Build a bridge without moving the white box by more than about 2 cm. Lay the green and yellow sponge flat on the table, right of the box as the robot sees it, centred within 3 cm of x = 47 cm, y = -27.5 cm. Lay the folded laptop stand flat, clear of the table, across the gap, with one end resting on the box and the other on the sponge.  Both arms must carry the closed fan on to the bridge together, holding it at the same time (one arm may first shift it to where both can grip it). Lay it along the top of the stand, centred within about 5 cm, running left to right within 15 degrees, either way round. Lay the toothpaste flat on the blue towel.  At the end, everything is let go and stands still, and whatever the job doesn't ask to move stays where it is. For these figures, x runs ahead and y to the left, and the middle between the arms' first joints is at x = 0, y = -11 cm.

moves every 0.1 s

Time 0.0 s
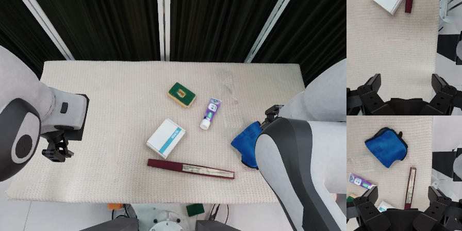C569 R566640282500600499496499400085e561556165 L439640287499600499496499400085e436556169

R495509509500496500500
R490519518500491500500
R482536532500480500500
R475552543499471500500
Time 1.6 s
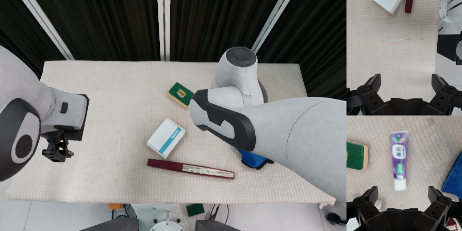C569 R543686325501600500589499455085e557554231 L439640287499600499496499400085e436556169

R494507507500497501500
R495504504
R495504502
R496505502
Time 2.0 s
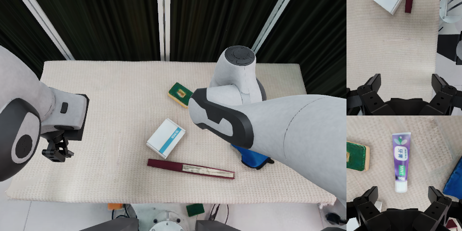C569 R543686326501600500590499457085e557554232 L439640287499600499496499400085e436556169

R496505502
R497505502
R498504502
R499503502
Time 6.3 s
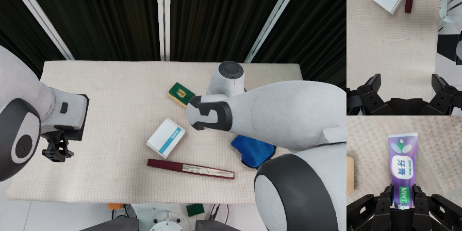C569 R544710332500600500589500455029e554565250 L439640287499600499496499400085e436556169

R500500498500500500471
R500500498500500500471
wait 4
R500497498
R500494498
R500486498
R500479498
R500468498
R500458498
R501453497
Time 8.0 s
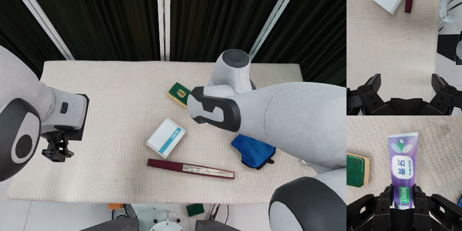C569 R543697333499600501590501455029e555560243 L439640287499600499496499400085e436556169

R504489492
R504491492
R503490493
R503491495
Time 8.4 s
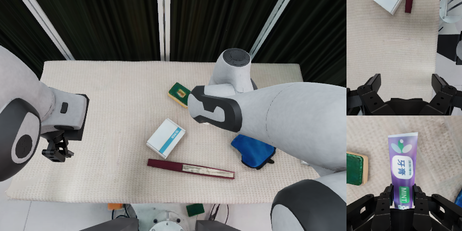C569 R543696332499600500589501455029e556559242 L439640287499600499496499400085e436556169

R502493496
R502496497
R502499499
R501502500
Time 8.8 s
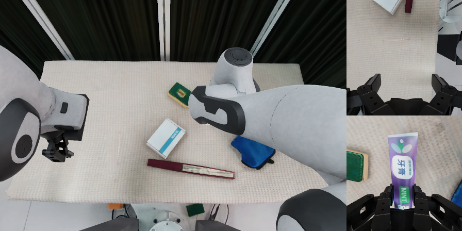C569 R544694331500600500590501456029e556558240 L439640287499600499496499400085e436556169

R501503501
R501502502
R500502503
R500502503
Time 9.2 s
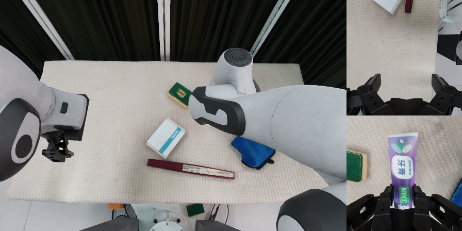C569 R544694330500600500589500455029e556558240 L439640287499600499496499400085e436556169

R500502503
R500502503
R500502503
R500502503
R500502503
R500502503
R500502503
R500502503
R499501503
R499501503
R499500502
hold
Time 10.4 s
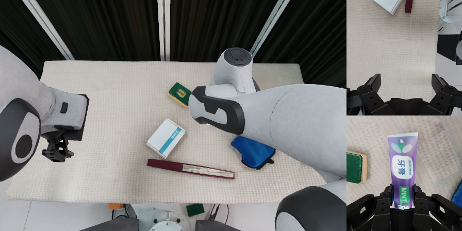C569 R544695331500600500589500455029e556559241 L439640287499600499496499400085e436556169

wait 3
R507500493500498500490
R515499486500497500490
R530499473500492500490
R542498459500487500490
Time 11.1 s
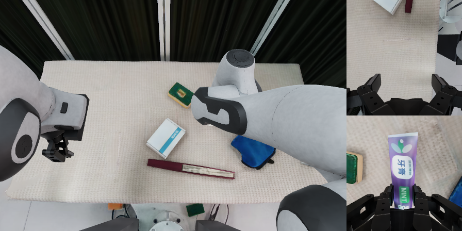C569 R548696329501600500591499458029e557558240 L439640287499600499496499400085e436556169

R556495445500480501490
R563490434500475501490
R566486429501473501490
R565485427501472501490
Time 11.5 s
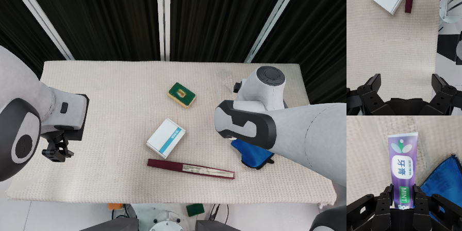C569 R567697315501600498598499481029e562554232 L439640287499600499496499400085e436556169

R559486430502475501490
R553488434502477501490
R540498445502483501490
R529508455502488501490
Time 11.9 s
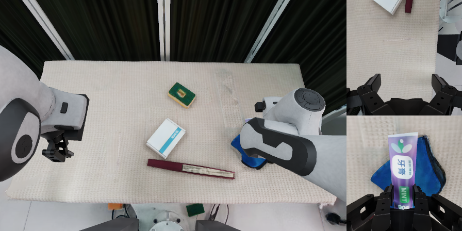C569 R585696299501600499600499501029e567551221 L439640287499600499496499400085e436556169

R514514469501493501490
R505518479501496501490
R499516487501497501490
R498514491
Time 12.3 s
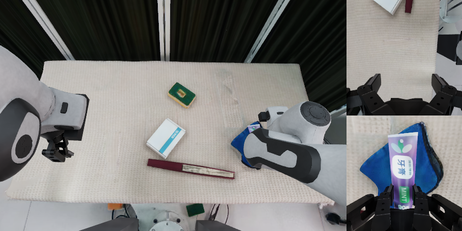C569 R587699295501600500600499504029e568551221 L439640287499600499496499400085e436556169

R499512493
R498510493
R498507494
R498506494
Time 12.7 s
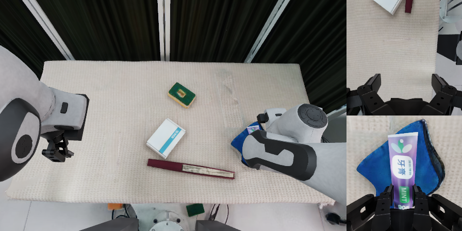C569 R588702294501600500600499505029e568551224 L439640287499600499496499400085e436556169

R497504494
R497504494
R497503494500499502535
R497503494500499502535
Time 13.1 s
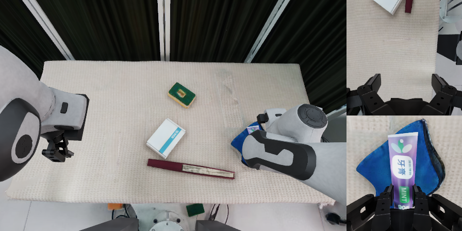C569 R588702294501600500600499505034e568551224 L439640287499600499496499400085e436556169

R497503494500499502535
R497503494500500502526
R497503494500500501514
R498503495
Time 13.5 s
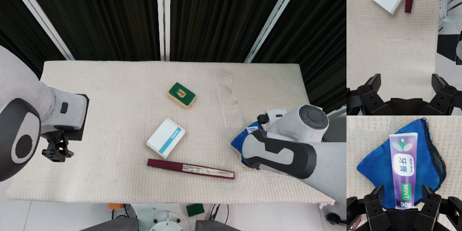C569 R587702294500600500600500505064e568551224 L439640287499600499496499400085e436556169

R498502496
R498501498
hold
hold
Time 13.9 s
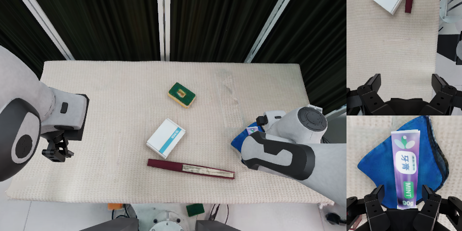C569 R587703293500600500600500506064e568551224 L439640287499600499496499400085e436556170

hold
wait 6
R500489501 L509506508500501500500
R500478500 L519512517500503500500
R505458502500501500521 L536522532500506500500
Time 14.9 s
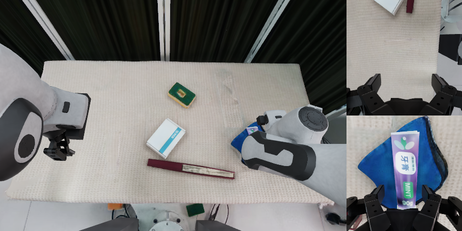C569 R587701293500600500600500506064e568551222 L441640289498600501495500400085e436555172

R509439502499502500521 L550532543499508500500
R531437507500506500520 L562540552498510499500
R553443512500509499507 L567544558496511499500
R572463515500513499500 L569545561496513498500
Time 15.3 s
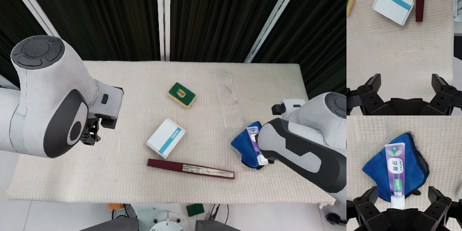C569 R595686297499600502600501500085e568549211 L456650302497600503482502402085e438550188

R584483517498514499500 L569545563496514498500
R588497519496515499500 L569545563496515498500
R588506523495516500500 L568544563497516498500
R584511526495515501500 L567543563497517498500
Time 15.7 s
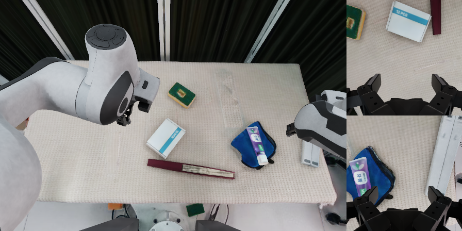C569 R620681301500600504598500483084e572550216 L476662318499600501467501405085e442549214

R582512528495514501500 L565543563498518499500
R573511526495511501500 L563543564499518500500
R564508523496509500500 L562543564499517501500
R550505519496506501500 L562543563499516501500
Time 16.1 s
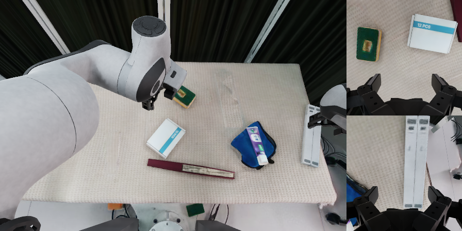C569 R641684307501600502596500470084e578555230 L494673334500600500452500412085e449556238

R539502515497504501500 L561543563500515500500
R524500510497502501500 L555539557500512500500
R514499506 L548535551500510501500
R506498503 L536527540499507501500
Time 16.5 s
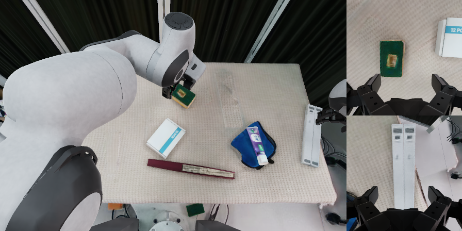C569 R648685310501600501595499468084e581558236 L510684348501600500442501418085e456567255

R503498501 L528520532499506502500
R502497501 L517512522500504502500
R502497501 L508506514500503502500
R503497501 L503503508
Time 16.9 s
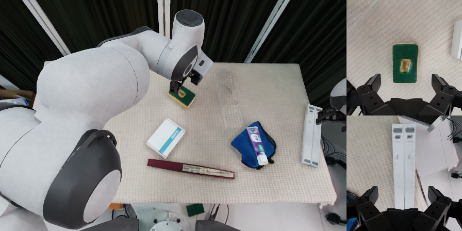C569 R649684310500600500595500468084e582558236 L516687354502600500440501420085e459574261

R503499501 L500501504
L499501503
L499502502
R499502500 L500503502
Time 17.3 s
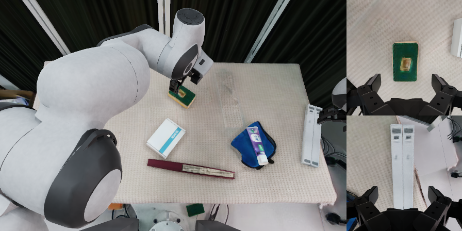C569 R649684310500600499595500468084e582559237 L515687355500600500439500420085e459574262

L501503502
L502503501
L502502501
hold
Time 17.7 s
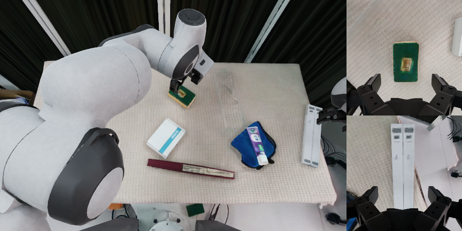C569 R649685310500600499595500468084e582559237 L516688355500600500439500421085e460575262

hold
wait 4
L499510499
L500520499
L500537499
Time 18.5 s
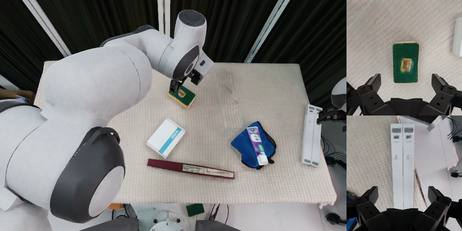C569 R649685310500600499595500468084e582559237 L516690355499600499438499421085e460577263

L501552500
L501556500
L501555501
L500542502
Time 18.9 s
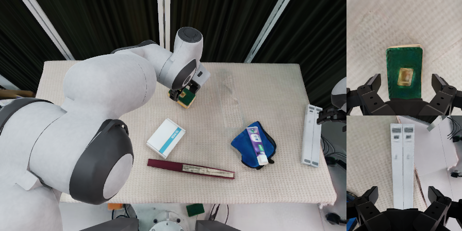C569 R649685310500600499595500468084e582559237 L516706354500600498438498422085e462583268

L500529503502498500500
L500513505502498500500
L501503506503498500500
L501498506503498500500
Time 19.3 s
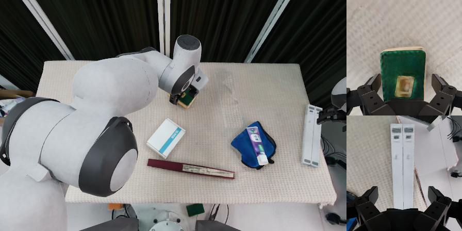C569 R649685310500600499595500468084e582559237 L516711354500600498437498422085e463586270

L501498505503497500500
L500499504502497500500
L499500503502497500500
L499500502502498500472
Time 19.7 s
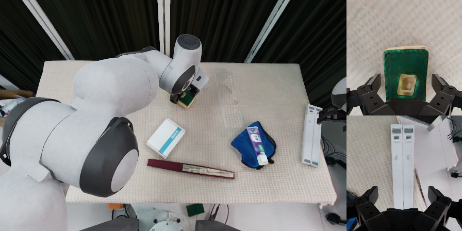C569 R649684311500600499595500468084e582559237 L516711355500600499438499421084e463586270

L499500501501499500472
L499500499501499500475
L499500499500500500490
L499500498
